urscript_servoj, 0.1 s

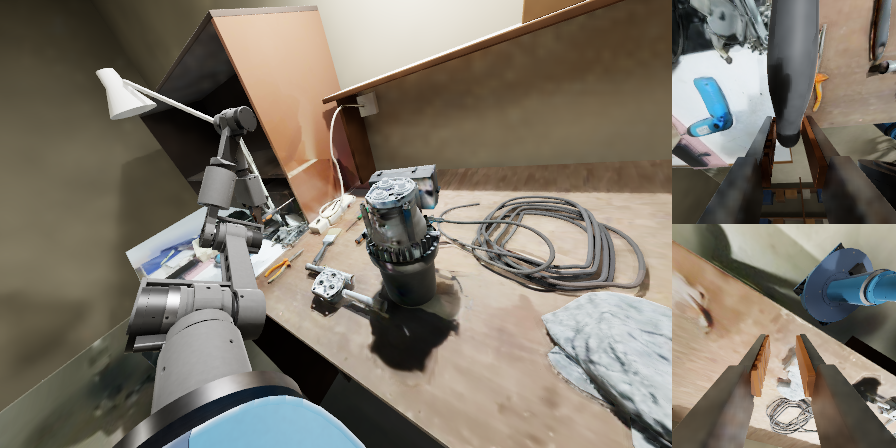R joints 72 63 -79 -47 -117 17, 370 -269 242, 0 0 -100, -73 68 0, 20. L joints -67 15 -56 -66 142 21, 268 745 170, -20 -2 -98, 16 -99 -1, 19. Base. Head 57 42. Camera 206 37 441, 35 79 -50, 77 -55 -32
servoj([1.2630, 1.1064, -1.3871, -0.8233, -2.0450, 0.2952]) # right
rq_move(180) # right
servoj([-1.1638, 0.2555, -0.9835, -1.1597, 2.4724, 0.3586]) # left
rq_move(186) # left
set_base([0.000, 0.000, 0.0000])
set_head([0.9901, 0.7289])

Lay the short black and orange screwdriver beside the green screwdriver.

rq_move(182) # right
servoj([-1.1662, 0.3049, -0.9251, -1.1368, 2.4621, 0.3764]) # left
rq_move(255) # left
set_base([0.000, 0.000, -0.0031])
